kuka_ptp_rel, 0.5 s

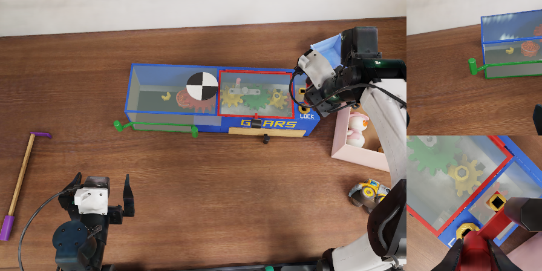R joints -4 98 83 -54 -12 -40, 399 -242 175, 36 19 -91, 60 -79 7, 20. L joints 0 1 8 -23 2 8, 225 241 170, 96 -3 -29, -7 -99 -13, 99. Camera 28 23 885, 37 -1 -93, -5 -100 -1

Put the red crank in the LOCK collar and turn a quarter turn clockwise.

R: PTP_REL {A1 0.09, A2 -0.11, A3 -0.34, A4 0.21, A5 -0.03, A6 0.17}
R: GRIP(6.3)
